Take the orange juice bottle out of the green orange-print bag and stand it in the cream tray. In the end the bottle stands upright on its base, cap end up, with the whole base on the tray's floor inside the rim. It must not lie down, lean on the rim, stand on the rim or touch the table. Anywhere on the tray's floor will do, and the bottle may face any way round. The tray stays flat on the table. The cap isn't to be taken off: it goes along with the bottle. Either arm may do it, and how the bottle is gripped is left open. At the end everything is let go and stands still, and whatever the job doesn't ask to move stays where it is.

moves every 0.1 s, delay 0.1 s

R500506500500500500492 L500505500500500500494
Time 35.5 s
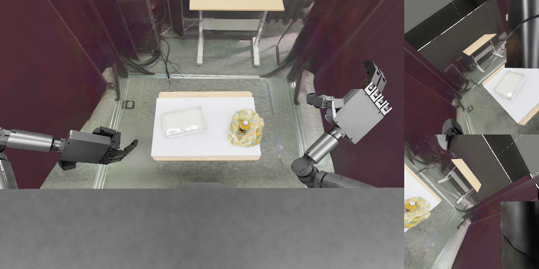C567 R613645350489571570401495490162e610619249 L395674323470534589595508529168e385623240 E500567

R498511500501500501492 L500511500500500500494
R497513500 L500513500
R497513500 L501513500
R497512500 L501512500
R498512501 L500512500
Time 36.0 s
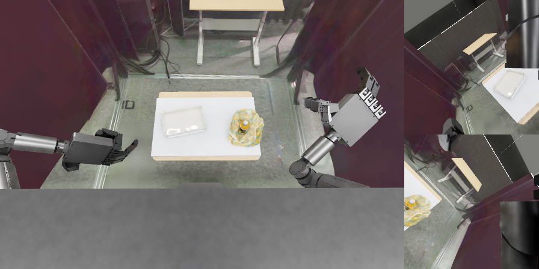C567 R614652350490570570401496490155e605619250 L395680323469534589595508530163e385623240 E500567

R497513501 L500513500
R497510500 L501510500
R498510500500500501491 L501510500
R497511501500500501491 L500512500
R496512500 L500512500
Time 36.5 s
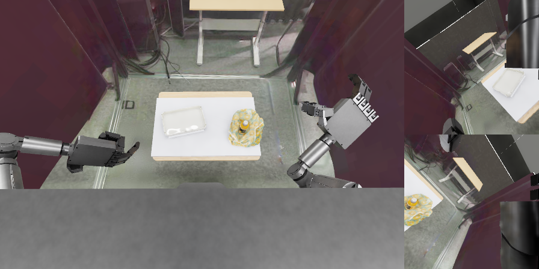C567 R614660350489571570401495489147e594618254 L395686323469534589595508530163e385624240 E500567

R496512500 L501512500
R497514501 L500514500
R497514500 L500514500
R497514500 L500514500
R498511501 L500512500
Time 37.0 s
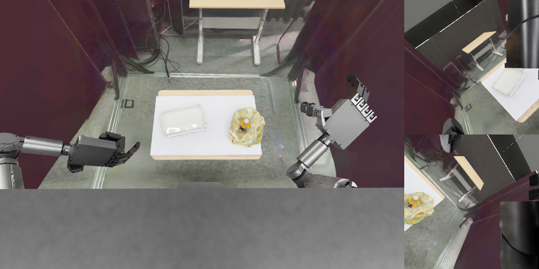C567 R613659350489571570401495489147e589615256 L395685323470534589595508529163e386623240 E500567

R499512500501500501491 L500512500
R499513500501501501491 L500512500
R498515501 L500515501
R498514501 L501514500
R498514500e506516501 L500514500
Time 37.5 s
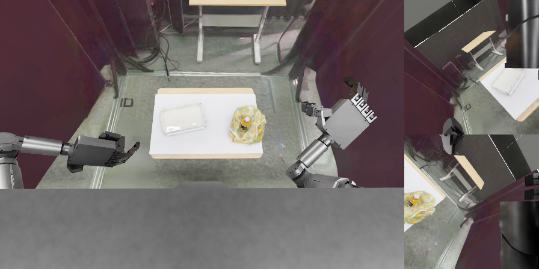C567 R613659350489571570401495490139e589615256 L395685323470534589595508529163e386623240 E500567

R498514500e506516500 L500514500
R500514500 L500514500
R499512500 L500511500
R499511500501500500492 L500511500
R498513500501500500492 L500512500
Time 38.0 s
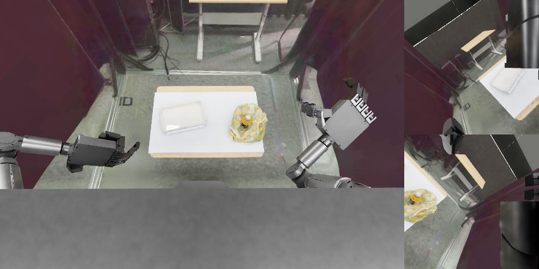C567 R614660350489571570401495490136e590615257 L395684323470534589595508529163e386623240 E500567

R498515500 L500515500
R499514501 L500514500
R498514501 L500514500
R498515500 L500514500
R498514500e505517499 L501514500
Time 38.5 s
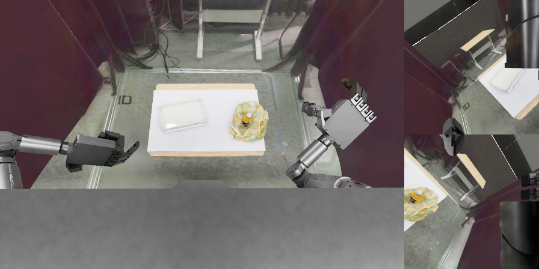C567 R613660350489571570401495490131e589615258 L395683323470534589595508529163e385623240 E500567

R499511500e502508505 L500512500
R500511500501500501491 L500511500
R498513501501500500491 L500512500
R498515500 L500514501
R499514500 L501514500
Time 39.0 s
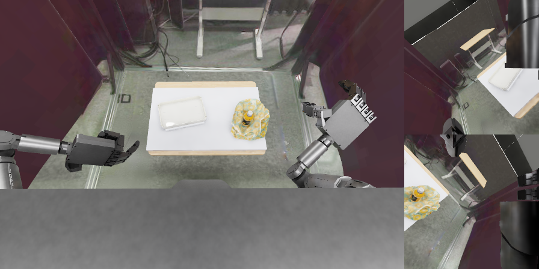C567 R614660350489571570401495489123e589615258 L395682323470534589595508529163e385623240 E500567

R499514500e506516501 L500514500
R498514500e506516501 L500514500
R500514500 L501514500
R499511501 L500511501
R499511501500500501491 L500511500
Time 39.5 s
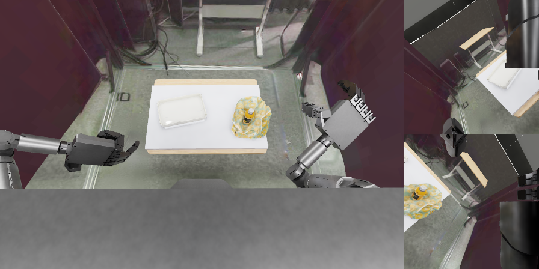C567 R613661350489571570401495489123e591615259 L395682323470534589595508529163e385623240 E500567

R499513500500501500491 L500512500
R498514500 L500514500
R498514501 L500514500
R499514500 L500514500
R499514500e505518498 L500514500
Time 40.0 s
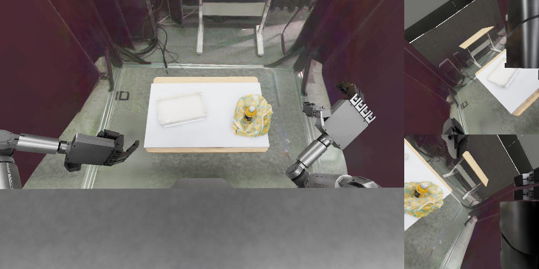C567 R613660350489571569401495490115e590615260 L395681323470534589595508529163e385623240 E500567

R499514500e505518498 L500514500
R500511500 L500512500
R498512501501500501492 L500511500
R498513500501500501491 L500512500
R499514500 L500514500
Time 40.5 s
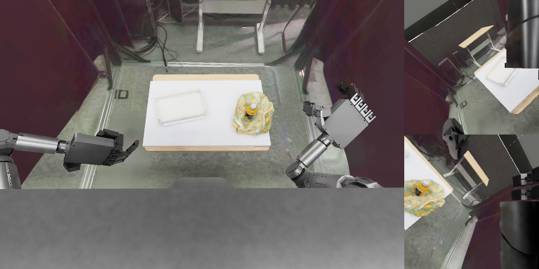C567 R613660351489571570401495490108e591615260 L395680323470534589595508529163e385623240 E500567

R499514500 L500514500
R499514500 L500514501
R498514501 L500514501
R498514501 L500514500
R499512500 L500511500
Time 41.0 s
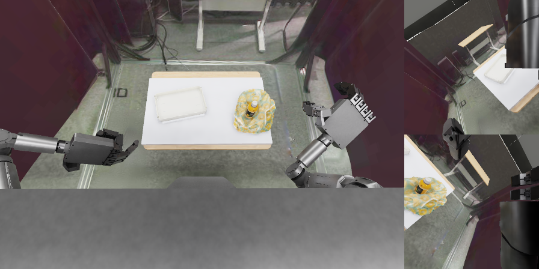C567 R613660351489571570401495489107e591615260 L395679323470534589595508529163e385623240 E500567

R499512500500500500491 L500511500
R499513500500500500491e501512505 L500513500
R500515500e501514504 L500514500
R501514501 L500513500
R499515500 L500514500
